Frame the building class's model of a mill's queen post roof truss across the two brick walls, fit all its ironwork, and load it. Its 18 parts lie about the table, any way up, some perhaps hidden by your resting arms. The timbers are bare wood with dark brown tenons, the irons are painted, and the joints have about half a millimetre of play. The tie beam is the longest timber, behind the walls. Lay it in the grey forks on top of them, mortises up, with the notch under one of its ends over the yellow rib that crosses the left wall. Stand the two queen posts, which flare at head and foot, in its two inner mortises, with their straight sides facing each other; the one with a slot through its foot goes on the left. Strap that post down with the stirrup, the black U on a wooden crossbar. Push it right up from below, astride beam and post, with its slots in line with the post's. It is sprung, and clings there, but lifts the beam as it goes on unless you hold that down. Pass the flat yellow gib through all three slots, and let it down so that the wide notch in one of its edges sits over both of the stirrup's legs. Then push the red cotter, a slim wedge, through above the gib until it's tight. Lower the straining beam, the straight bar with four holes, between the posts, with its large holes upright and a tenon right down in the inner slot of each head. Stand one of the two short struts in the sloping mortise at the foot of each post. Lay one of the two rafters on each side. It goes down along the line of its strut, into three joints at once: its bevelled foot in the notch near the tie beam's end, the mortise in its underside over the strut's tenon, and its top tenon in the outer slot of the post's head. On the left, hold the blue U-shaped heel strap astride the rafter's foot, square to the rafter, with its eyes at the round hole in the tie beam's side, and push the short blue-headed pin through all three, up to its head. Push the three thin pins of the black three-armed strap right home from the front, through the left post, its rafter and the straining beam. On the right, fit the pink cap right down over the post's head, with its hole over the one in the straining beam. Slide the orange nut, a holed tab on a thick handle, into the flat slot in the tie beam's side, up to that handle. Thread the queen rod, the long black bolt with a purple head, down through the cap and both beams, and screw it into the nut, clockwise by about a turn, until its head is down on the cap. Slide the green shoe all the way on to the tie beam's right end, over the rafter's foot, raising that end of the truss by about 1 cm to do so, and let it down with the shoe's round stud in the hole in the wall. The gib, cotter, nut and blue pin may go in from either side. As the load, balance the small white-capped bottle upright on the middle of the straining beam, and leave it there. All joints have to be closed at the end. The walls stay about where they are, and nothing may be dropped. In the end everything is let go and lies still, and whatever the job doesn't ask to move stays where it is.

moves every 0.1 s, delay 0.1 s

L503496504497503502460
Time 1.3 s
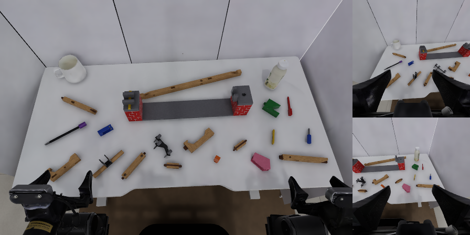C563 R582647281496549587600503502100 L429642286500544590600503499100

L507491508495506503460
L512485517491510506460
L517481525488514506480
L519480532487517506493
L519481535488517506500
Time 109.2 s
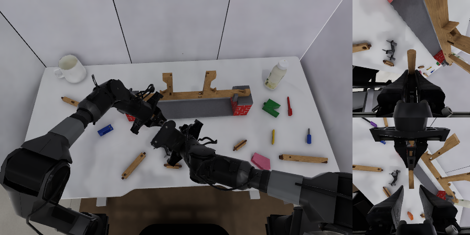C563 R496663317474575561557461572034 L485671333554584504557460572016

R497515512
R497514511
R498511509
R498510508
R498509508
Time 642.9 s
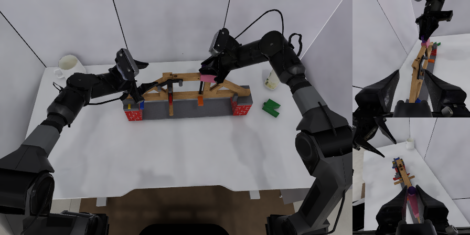C563 R516642364426564522530502595018 L481639358572544553544531416059

R500500501500500500483
R500500501500500499483
R500500501500500499483
hold
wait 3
R500500500501506500490
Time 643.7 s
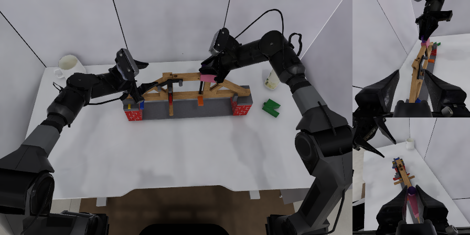C563 R516642364426564521530503595018 L481639358572544553544531416059

R500500500501511500490
R501501501500515500490
R501501502500517500490
R501501502500517500490
R501501502500517500490
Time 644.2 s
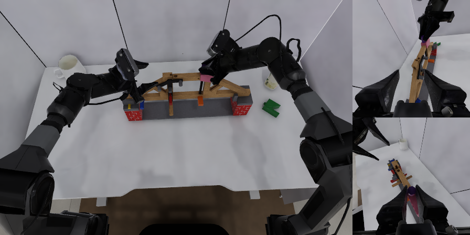C563 R516642364431564533545503589018 L481639358572544553544531416059

R501501502500517500490
R502501501500517500490
R502501501501517500490
R502501501501517500490
R502501501500517500490
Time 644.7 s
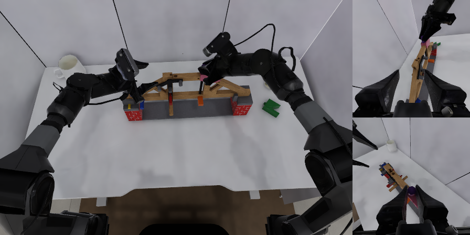C563 R516642365440564548564503577018 L481639358572544553544531416059

R502501501500517500490
R502501501500517501490
R502501501501517501490
R502501500501517500490
R502501500500517500490
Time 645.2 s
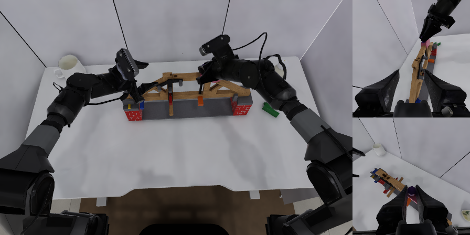C563 R516642366453565560580503560018 L481639358572544553544531416059

R502502501500517500490
R502502501500517501490
R502502500500517501490
R503502500500517500490
R502502500500517500490
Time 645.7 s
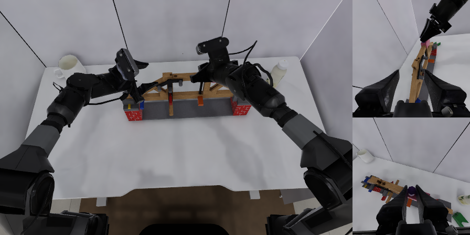C563 R516642366469565570592503539018 L481639358572544553544531416059

R503502501500517500490
R503502501500517500490
R503502501499517500490
R503502501499517500490
R503502501500517500490
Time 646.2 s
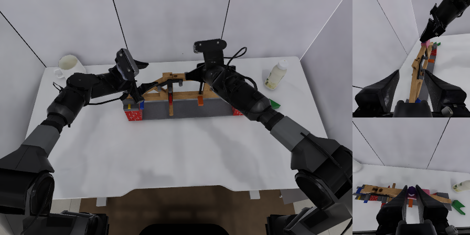C563 R517642367486565575599502517018 L481639358572544553544531416059

R503502500500518501490
R504502500500518501490
R500500500500500500490
R500500500500500500490
hold
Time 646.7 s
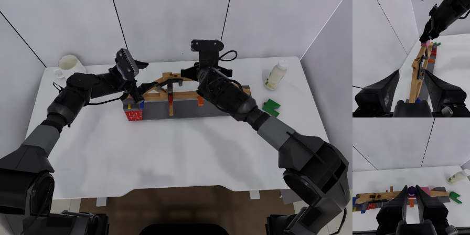C563 R517642367498565576600502501018 L481639358572544553544531416059

hold
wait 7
R501500501500500500514 L497497492498498500500
R501500502500500500512 L493494484495495501500
R501500501500500499509 L487493472491491501500
L483492465488488501500
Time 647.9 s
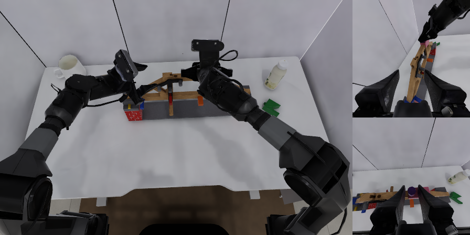C563 R517642367498565576600502501029 L479639356571546554546527416059

L486494473491490501500
R501496495 L484498473490489501500
R501491488 L482502469488487501500
R501492489 L487501476491490500500
R501488486 L486503475491489500500
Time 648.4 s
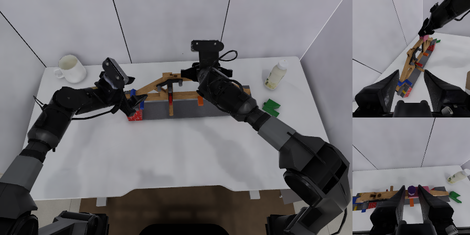C563 R517641366498565576600502501029 L471638344560556557560515422059

R502487484 L483506471490488501500
R515487480496505503500 L479508467487484501500
R526487478493510506500 L477510467487482501500
R535495482491515510540 L475511468487482501500
R538503488489517512540 L474512470488481501500
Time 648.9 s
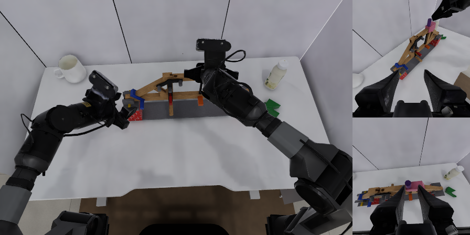C563 R521635360500567575600505495037 L463640334547565560576505435059

R539510494489518512532 L473512472490481501500
R538512495488518512512 L472512474491480501500
R536513495489518513500 L471511475492479501500
R534513494489518513500 L470510476493479501500
R533513494490518513500 L472509479494480502500
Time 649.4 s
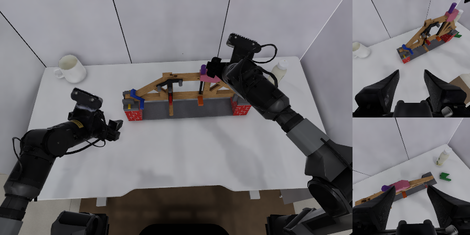C563 R537638359506576564593519468076 L450645324529574561591498459059

R532513494490518513500 L475508482495482502500
R530513494490518514500 L479506486497485502500
R529514494490518514500 L483504489498489501500
R527515494491518514500 L490502493499494501500
R527517494491518513500 L495500495
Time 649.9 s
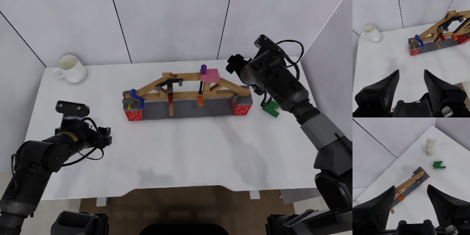C563 R549642359508584554578529445076 L441648319514577562598498480059

R525517495491518514500 L497500497
R525518495491518514500 L498499498
R523519496491518514500 L498500498
R523521497491518514500 L498499498
R522524497490518513500 L498499498
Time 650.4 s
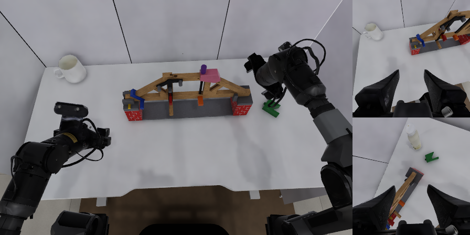C563 R562649358505590543552535422076 L441648318513578562598498482059

R522526498490518513500
R521527498490518514500
R521527498491519514500
R521527499491519514500
R520527500492519514500
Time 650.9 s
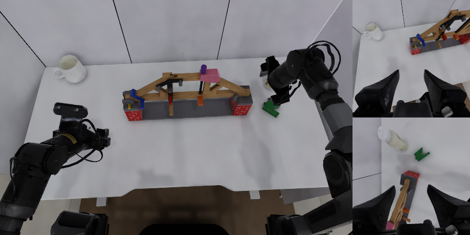C563 R573658358499595533523532408076 L440648318513578562598498482059

R520527502493519514500
R520527502493520513500
R521528502494520513500
R521528501494520513500
R522528501494520514500
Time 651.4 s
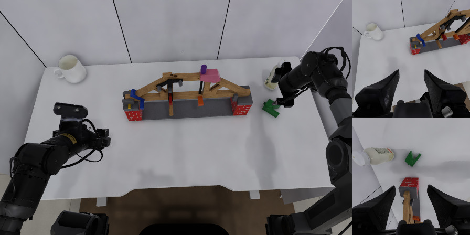C563 R584669359492597525492524403076 L440648318513578562598498482059

R521528501494520514500
R521528501495520514500
R520529500495521513500
R520530500495521513500
R519529500496520512500
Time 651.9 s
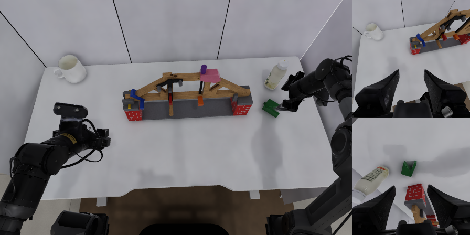C563 R594680359483596521462514409076 L440648318513578562598498482059

R512521500497514509500
R508519500498512508500
R506517500498510507500
R505517500498510507500
R504515499499508506500
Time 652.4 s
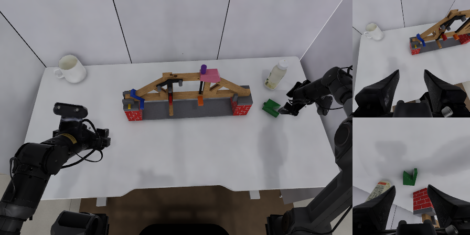C563 R600689359478595521444506417076 L440648318513578562598498482059

R501513499499506505500
R500512500499505504500
R499511500499504503500
R498511500500504503500
R498511500500504503500
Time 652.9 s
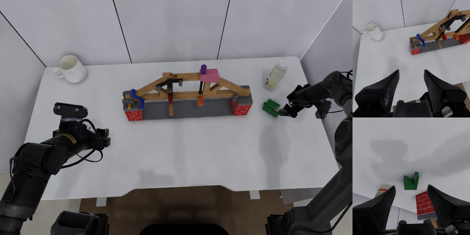C563 R602693359476595522439503421076 L440648318513578562598498482059

R498510499500503503500
R498507499499502503500
R498505498499502502500
R498503499
R498502499
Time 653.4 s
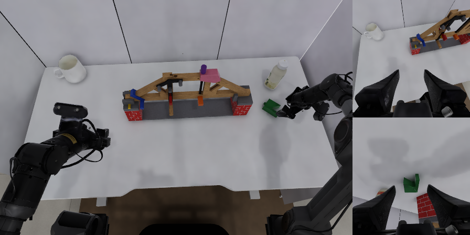C563 R602696359476594522437502422076 L440648318513578562598498482059

R498502499
R498502499
R498501499
R499501499
hold
hold
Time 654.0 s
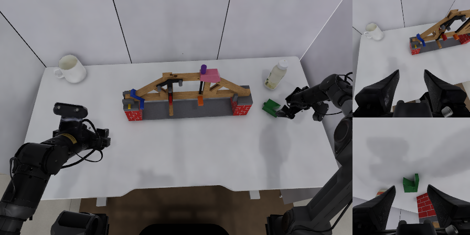C563 R601696359475594522437501423076 L440648318513578562598498482059

hold
hold
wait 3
R498508502500500500486
R496514505500499501486
R495516505500499501494
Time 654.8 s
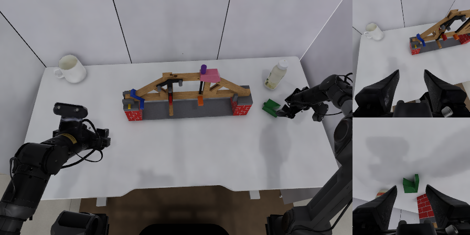C563 R601697359475594522436501423066 L440648318513578562598498482059

R494514505
R495511505
R495508504
R495507504
R495507503
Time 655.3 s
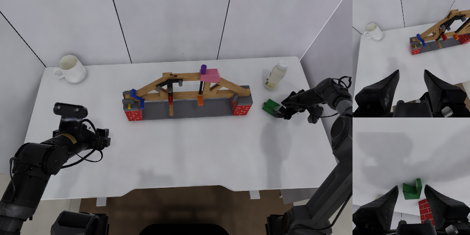C563 R601703360474594522435500424063 L440648318513578562598498482059

R494507503
R494505503
R495505503
R495505502
R496503502
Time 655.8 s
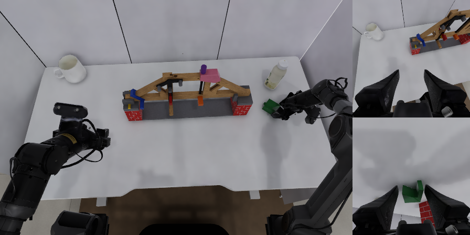C563 R600705361474594522435500424063 L440648318513578562598498482059

R496501502
R496500501
R496499501
R496499501
R497500501
hold
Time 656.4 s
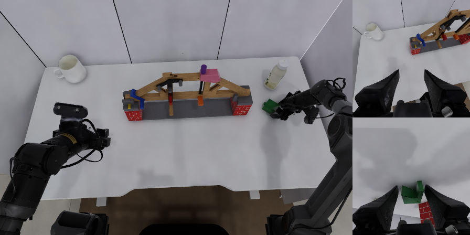C563 R599706361474594522436500423063 L440648318513578562598498482059

hold
R500500500501500500460
R500500500501500500460
R500499500500500500460
R500499500500500499460
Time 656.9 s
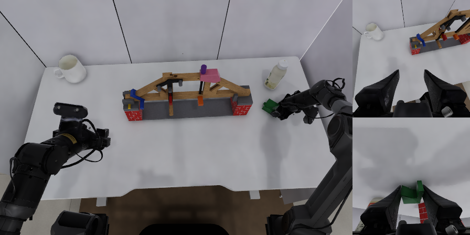C563 R599706362474594522436500423046 L440648318513578562598498482059

R500499500500501500460
R500499500500500500460
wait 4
R500493500 L500498505503502503493
R500486500 L499495510505505506493
R495474503502500501490 L499492515507508509500
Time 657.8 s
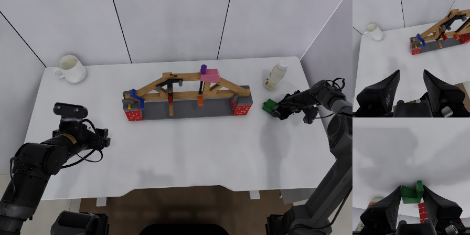C563 R599706362474594523436501423046 L440648318512578562598500482054

R490463506503500502490 L500490518508510510500
R487457509504499503490 L500487520509510511500
R482457510505498505490 L501487521509510511500
R478459510506497507490 L501487521509510511500
R474461511506497508490 L502488521509510511500
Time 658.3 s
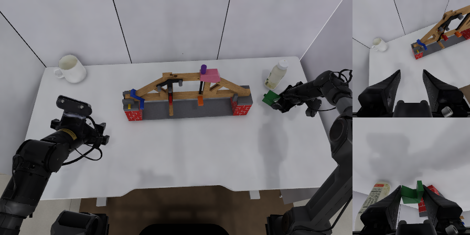C563 R594693364471592527437502422046 L439644323510573568594515471053

R471461512507497509490 L503487521509510511500
R469460511508496510490 L503487521509510511500
R469461511508496510490 L504487520509510511500
R469460510508495510490 L504487520509511511500
R469460509509495510490 L505487520509511512500
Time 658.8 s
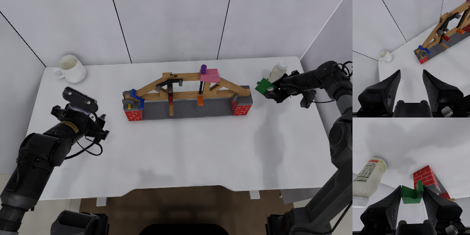C563 R583679369459585533440502420046 L440640329508567574586532461053

R469460508509495510490 L505486520509510512500
R468460507509494510490 L506486519508510511500
R467460507510494510490 L507486519508510511500
R467460506510494509490 L508487519508510511500
R467460506511494509490 L508486519509510511500
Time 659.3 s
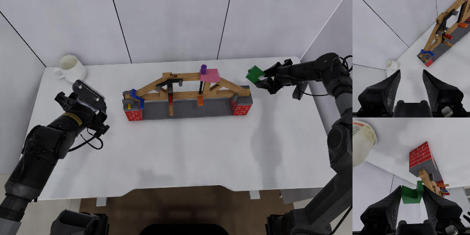C563 R570666372447575539444504417046 L442637335508562578573549453053

R467459505511493509490 L508486519509510511500
R467460505511493509490 L509486518509510511500
R466460504512493509490 L510486517509510512500
R466459504512493509490 L510486517509510512500
R466459504513493509490 L510486517509510511500
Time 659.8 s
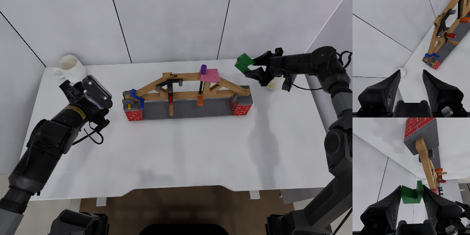C563 R557653375436564544450509414046 L444633340509555583558565451053

R466459503513494509490 L511486517508510511500
R466460502513494509490 L513486517508510511500
R467460503513495508490 L513486516508510511500
R467459503514495508490 L513486515509510511500
R467459502515496508490 L514486515509511511500
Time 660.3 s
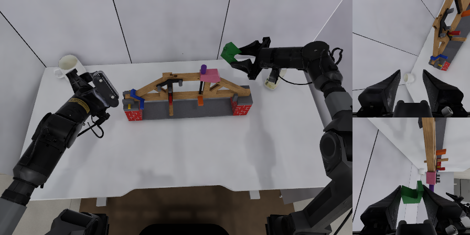C563 R542640375426550545457516411046 L448628345512549587540577451053

R468459502515496508490 L514487515509510511500
R467459501515496508490 L515487515509510512500
R467459500514496508490 L516487514509510511500
R467460499514497508490 L516487513509510511500
R467460498514497509490 L518485514510511512500
